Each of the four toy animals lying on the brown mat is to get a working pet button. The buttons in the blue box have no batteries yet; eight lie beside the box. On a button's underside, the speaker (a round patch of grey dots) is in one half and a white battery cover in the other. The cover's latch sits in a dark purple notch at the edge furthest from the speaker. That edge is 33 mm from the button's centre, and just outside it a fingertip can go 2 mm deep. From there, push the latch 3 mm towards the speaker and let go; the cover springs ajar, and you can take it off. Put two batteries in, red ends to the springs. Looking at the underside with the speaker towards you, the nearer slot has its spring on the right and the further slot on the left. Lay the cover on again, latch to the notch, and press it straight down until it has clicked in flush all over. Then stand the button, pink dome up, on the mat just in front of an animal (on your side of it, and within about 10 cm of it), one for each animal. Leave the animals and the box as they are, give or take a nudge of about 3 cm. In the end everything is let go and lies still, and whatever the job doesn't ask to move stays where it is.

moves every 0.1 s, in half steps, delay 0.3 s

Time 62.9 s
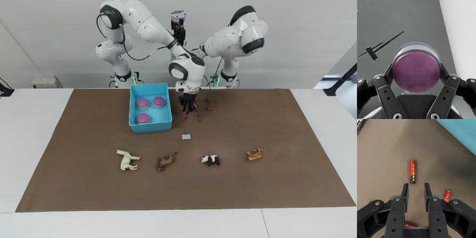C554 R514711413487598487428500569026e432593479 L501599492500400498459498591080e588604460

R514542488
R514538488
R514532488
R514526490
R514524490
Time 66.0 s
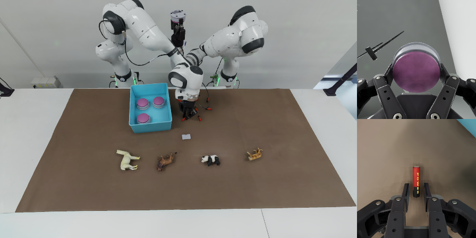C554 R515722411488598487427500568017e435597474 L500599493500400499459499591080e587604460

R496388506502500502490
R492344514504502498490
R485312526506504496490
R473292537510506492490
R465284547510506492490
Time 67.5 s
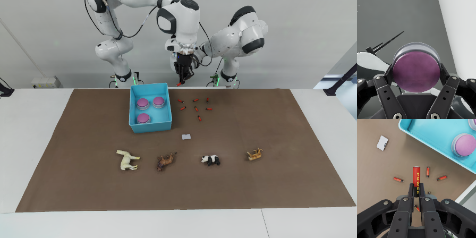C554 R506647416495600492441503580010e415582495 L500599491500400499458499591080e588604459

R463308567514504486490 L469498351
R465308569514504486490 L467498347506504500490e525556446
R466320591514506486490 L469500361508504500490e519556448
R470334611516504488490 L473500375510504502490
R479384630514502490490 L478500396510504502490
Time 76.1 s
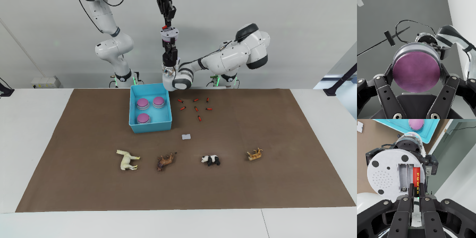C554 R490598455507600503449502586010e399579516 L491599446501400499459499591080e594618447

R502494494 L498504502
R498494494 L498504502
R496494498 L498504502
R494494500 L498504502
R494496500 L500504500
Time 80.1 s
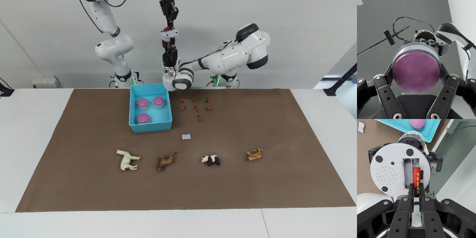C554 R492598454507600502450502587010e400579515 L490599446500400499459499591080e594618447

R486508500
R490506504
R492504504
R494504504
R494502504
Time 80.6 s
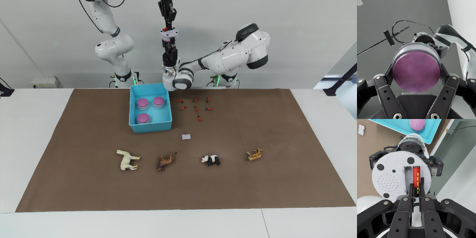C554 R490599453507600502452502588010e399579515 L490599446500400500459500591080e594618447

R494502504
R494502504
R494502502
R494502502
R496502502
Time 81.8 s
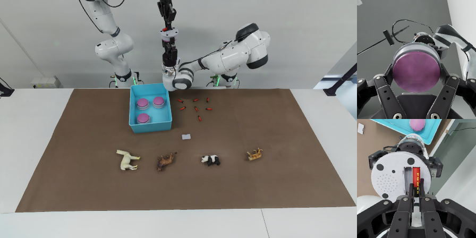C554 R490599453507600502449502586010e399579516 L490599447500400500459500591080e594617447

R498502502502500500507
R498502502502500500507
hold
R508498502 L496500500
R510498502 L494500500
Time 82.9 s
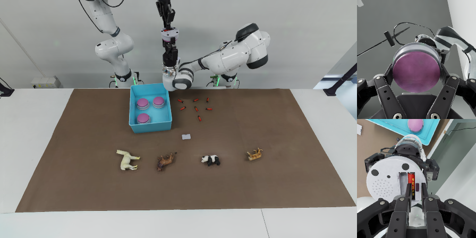C554 R488600453507600503450500586017e398579517 L491599446501400500459499591080e594617447

R508456494 L496500500
R519442466498500500509
R529436437500500502509
R548452389500500504509 L508500518
R561472347500500508500 L517500536
R573516329500500510500 L533502569e520486506
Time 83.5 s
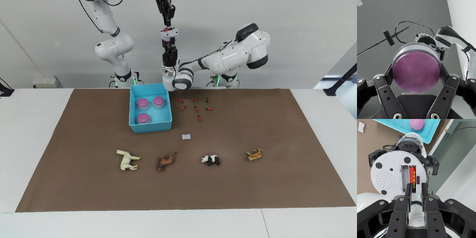C554 R490594453509600502449503586025e402580512 L490599446500400500459500591080e594617447

R579550332500498512500 L550504597e528476513
R571596377500498512500 L571504627
R558626423498496510500 L589506648
R545644467494496510500 L597506660
R526654499490496510500 L599506666494500496490
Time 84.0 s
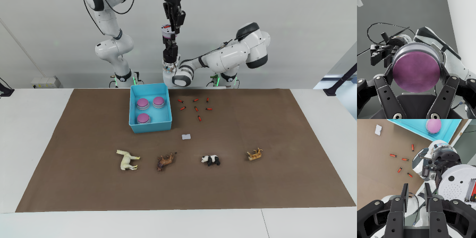C554 R500596431506600502448501586026e414582496 L492598455501400498459498591080e595616448

R514662516488496512500 L591506654494500496490
R504668522488496512500 L581508638492498498490e519454538
R498668524488496512500 L570508611492498498490e515464530
R498668520488496512500 L562506589494498500490
R500668518488498512500 L557504567
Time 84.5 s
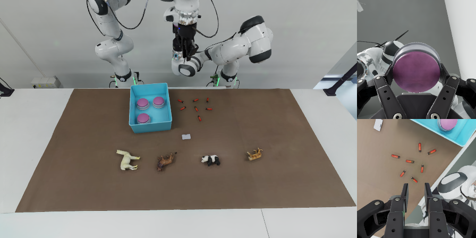C554 R512624425504600504445499584026e417583492 L505598482501400496459496591080e598611451

R506666516488498512500 L553504557
R510666516488498510500 L543504541
R516664516488500510500 L533504527494500502490
R522666512488500510500 L530504517494500502490
R526668509490500510500 L528504511494500504490
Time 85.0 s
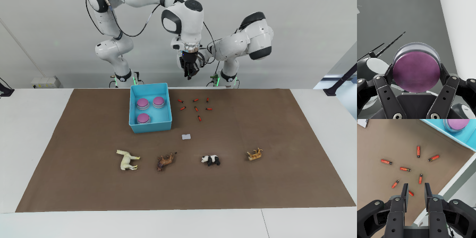C554 R515660431498600501442498581026e417583495 L511598497499400496459497591080e598608454

R526656503492500508500 L526504511494500504490
R524644498494500506500 L526504511494500504490
R518620492494502506500 L522504508
R514600490494502504500 L514504506
R512580490494502502500 L508502504
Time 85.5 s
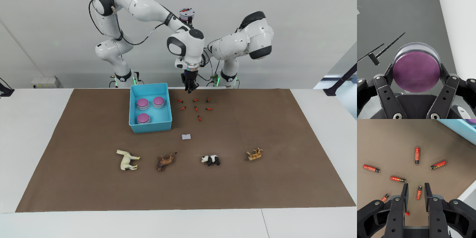C554 R518687435494600498440498580026e421584492 L513598498500400497459497591080e598607454

R512566490494504502500
R510542488492504502500
R510524488492504502500 Le504510490
R510510488494502502500 Le504512488
R508506488494502502500
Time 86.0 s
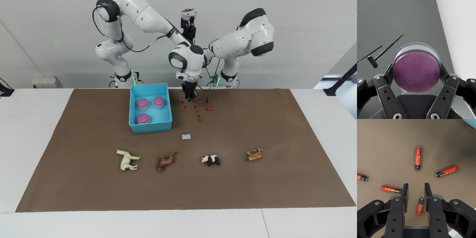C554 R519705435493600498440497580026e426588486 L515599499500400500459500591080e599605456

R508504488494502502500 L498498496
R508504490494502502500 L496498496
R508504492 L496498496
R508504494 L496498496
R506502494 L496498496
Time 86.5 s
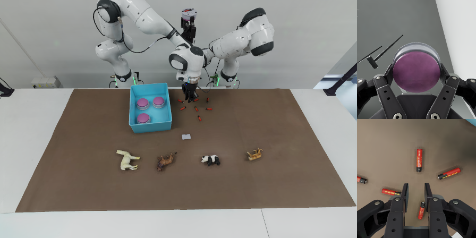C554 R519706434493600496440499580026e427588486 L515599500501400500459500591080e599605457

R506500494 L498498494
R504500496 L498500494
L498500496
hold
hold
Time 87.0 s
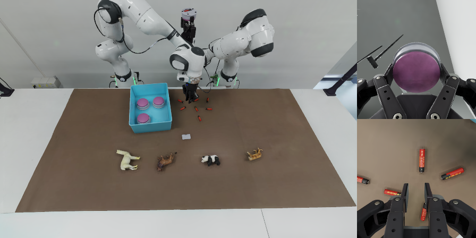C554 R520707434492600495440500580026e428589485 L515599499501400500459499591080e599606456

hold
hold
hold
R496498502
R496498502
R496498502
R496498502
R496498502
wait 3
R484514498
R468530497
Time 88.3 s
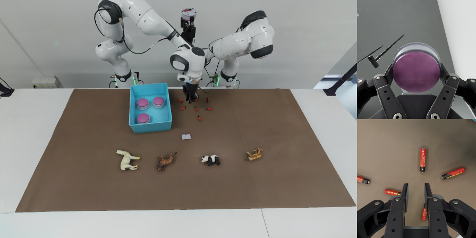C554 R520707433492600495440499580026e428589485 L515599499501400499459498591080e599607455

R462546495
R460556495
R470554495
R480552498
R490544498
R498540498
R500536496
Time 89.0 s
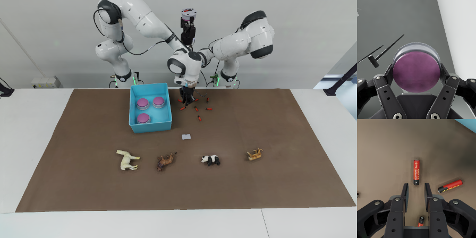C554 R514714433490599495441498581026e428589484 L515599499501400499459498591080e599607455

R502532496
R500528496
R500526496
R500520496
R500516496
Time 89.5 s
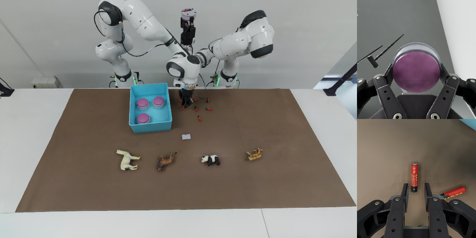C554 R514718433490599495440498580026e429590483 L515599499501400499459499591080e599607455

R502514498
R502514498
R502514498
R500512498
R498508498
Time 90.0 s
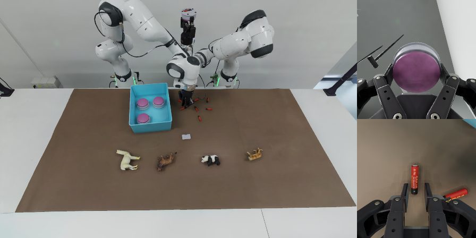C554 R514720433490599495440498580026e429591482 L515599499501400499459499591080e599606455

R498504498
hold
hold
hold
hold
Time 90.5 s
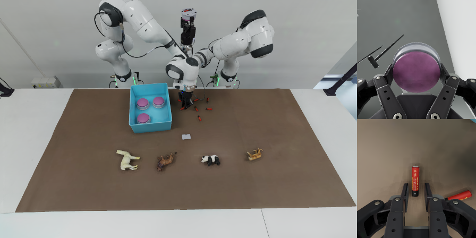C554 R514722433492600495440499580026e430591482 L515599499501400499459499591080e599606455

hold
R500498500500500500474
R500496500500500500474
R500478500500500500475
R500460500500500500490
R500424502500496500490
R500392502502492500490
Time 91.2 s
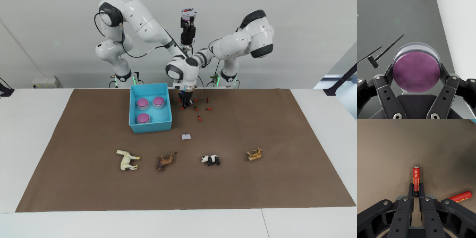C554 R513722433492600495440500580010e429591482 L515599499501400499459499591080e599606455

R494358506504470502490
R492338508508448504490
R486336510510430506490
R482344510512420506490
R478354508514414506490
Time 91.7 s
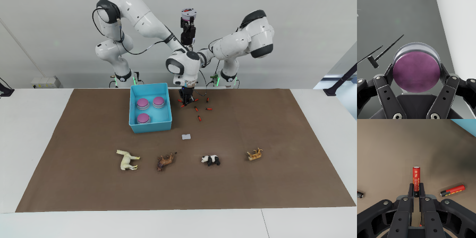C554 R514709431492599492435501576010e426588486 L515599499501400499459499591080e599606455

R476362508514412506490
R474366505516410506490
R474366505516410506490
R474366507516410504490
R474364507516410504490
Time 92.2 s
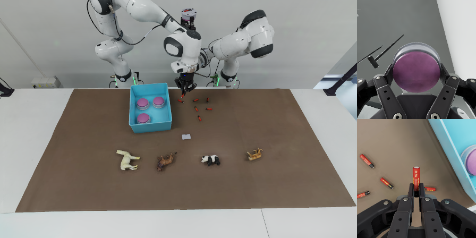C554 R510683428491599491407495535010e418583494 L515599499501400499459499591080e599606455

R474364507516410504490
R474364507518408504490 Le506506494
R476364508518408504490 Le506508492
R476364508518408504490
R476366508518408504490 L492500482
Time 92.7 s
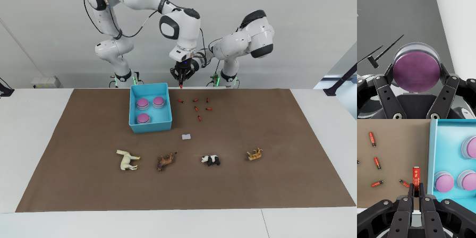C554 R505660425490599490403488480010e414581499 L515599499501400499459499591080e599606455

R476366508518408504490 L483500464
R476366508518408504490 L467500429
R476366506518406504490 L454498403
R476366504518406504490 L439496371
R478368500518406504490 L427494346
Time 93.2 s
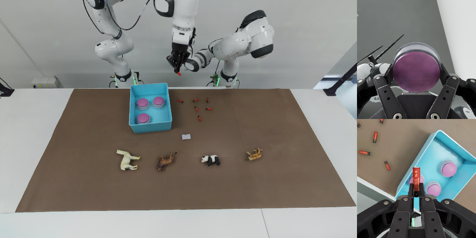C554 R499636422490599490429485431010e412581500 L514599497501400500459499591080e599607455

R480370496518406506490 L421494332
R484374492518406506490 L419496328508500500490e503574444
R484376500516406508490 L423498344510500500490e495578444
R486378510516404506490 L429500359512502500490
R485396548516404506490 L438502379512502500490
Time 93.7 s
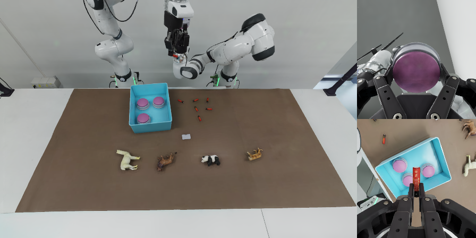C554 R492612421491599490477488403010e413581498 L504599475500400504458503591080e600610452

R486412584516406506490 L446504395512502500490
R488444610514422506490 L456504413512502500490
R487468626510440504490 L462504425512502500490
R486488622508460504490 L471504445510500500490
R480504618508472502490 L477504460510500500490
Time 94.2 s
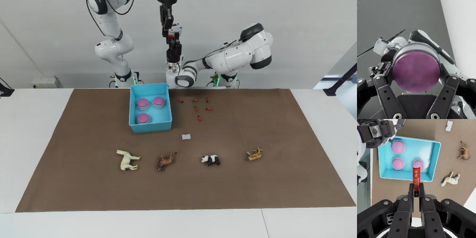C554 R487593425491599492530495405010e416583494 L494599454500400504458503591080e599618447

R476522598508480502490 L483506470510500500490
R478536578508484502490 L485506474510502500490
R483542554508486500490 L487506474510502498490
R487544538508488500490 L489506474510502498490
R487534528508488498490 L490506476510502500490
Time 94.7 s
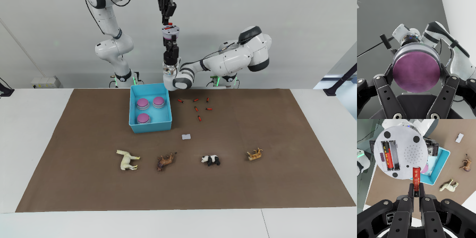C554 R487590441490599491546496411010e412581502 L492598450501400504458503591080e597620445

R488520524508490496490 L494504484508500500490e504524486
R490510524508490496490 L496500492
R489502526506488494490 L500496498
R491500526506488494490 L502494502
R491500526508488494490 L504492506
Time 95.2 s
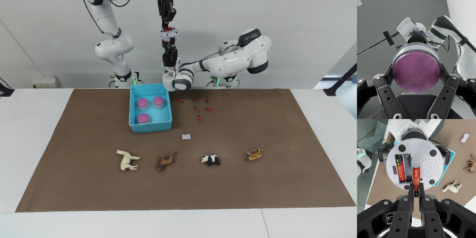C554 R486596444488599491546498411010e408580507 L490600446500400500459500591080e597623444

R492500522506490496490 L504494506
R494500514504494498490 L504496504
R498502506 L504498504
L504500504
R504502498 L502500504
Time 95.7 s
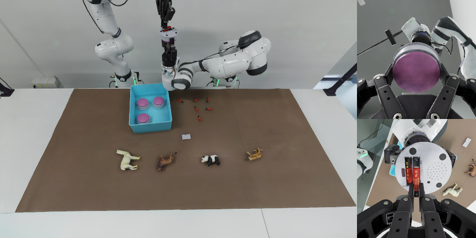C554 R485596446491599493549499413010e406579509 L490599446501400498459497591080e597624443

R504500496 L502500506
R504498498 L502500508
R504498498 L502500508
R504498498 L502500508
R504498498 L502500508
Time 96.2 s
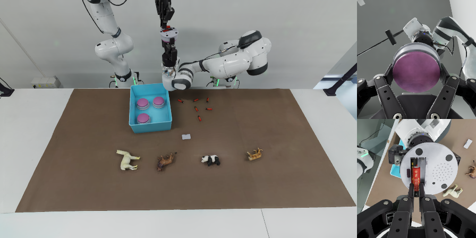C554 R484596447491599494550499414010e405579510 L490599445501400498459498591080e598624443

R504498498 L502502508
R504498498 L502500506
R504498498 L502500506
R504498498
R504498498
R504498498
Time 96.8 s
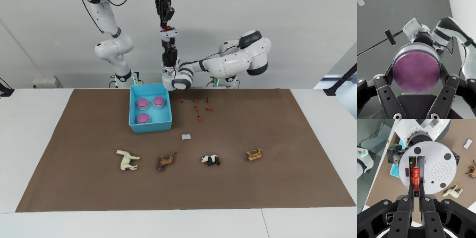C554 R484596447491599494550499414010e405579510 L490599446501400498459498591080e598624443

R504498498
R504498498
hold
hold
hold
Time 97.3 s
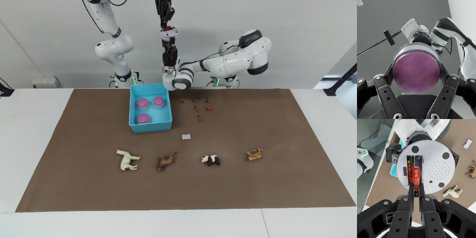C554 R485596447491599494550499414010e406579510 L490599447500400499459499591080e598624443

R498500504
R498500504
R498500504
R498506506
R498514506
R498520508
R498524508
R498522508
R498518506
R502514508
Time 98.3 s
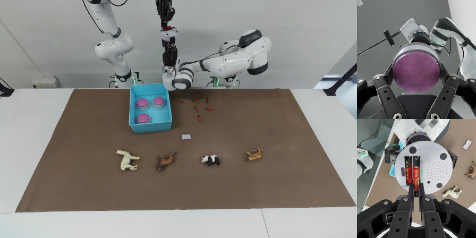C554 R485596446491599494551500414010e406579509 L490599447500400499459499591080e598623443

R506512510
R512512512
R514512514
R512512510
R510512506
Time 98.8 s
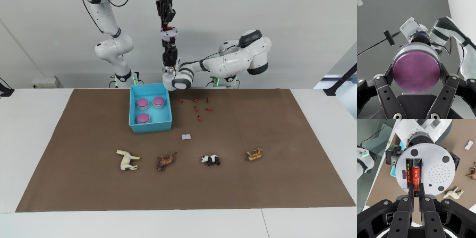C554 R485597447490599495551501414010e406579510 L490599447500400499458499591080e598623443

R506512502
R506512502
R506512502
R506512502
R504510502
R502508502
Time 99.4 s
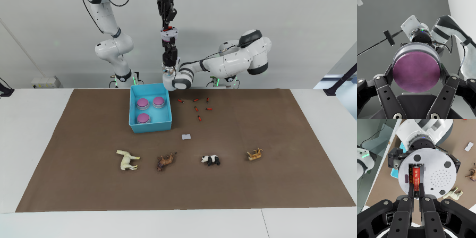C554 R486598448490599495552500414010e406579510 L490599446500400499458499591080e598623443

R498504502
R496500504
R496498504
R496498504
R496498504
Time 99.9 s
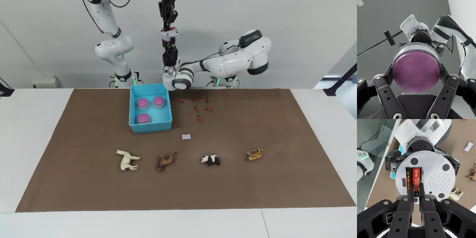C554 R488599448490599495550500414010e406579510 L491599447501400499459499591080e598624443

R496498504
R496498502
hold
hold
hold
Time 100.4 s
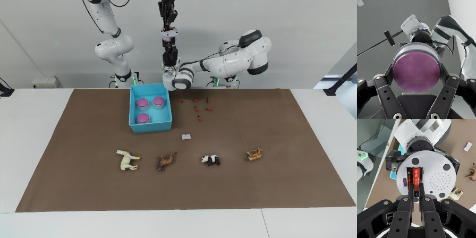C554 R487599449491599494550499414010e406579511 L491599447501400499459499591080e598624443

hold
R498502498500500500514
R498500498500500500507
R498500498500500500507
hold
hold
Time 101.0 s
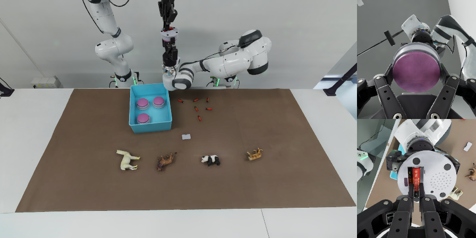C554 R487599449491599494550499414014e405579511 L490599447500400499459499591080e598624443

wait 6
R500478498
R502456498
R507442462500502500540 L498500512
R513436428500506502540 L497500526
R530476379500524500540 L495500546
